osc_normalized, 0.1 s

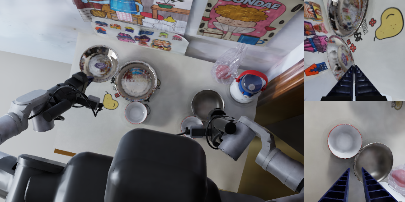R 277 -187 77, 19 27 -94, 93 26 26, 27. L 352 264 70, 56 -37 -74, -73 21 -65, 6. Camera 99 -12 1435, 16 3 -99, 19 -98 0

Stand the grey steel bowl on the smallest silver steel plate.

[-0.001, -0.006, -0.004, 0.000, 0.000, 0.000, 0.45, 0.001, -0.006, 0.011, 0.000, 0.000, 0.000, 1.00]
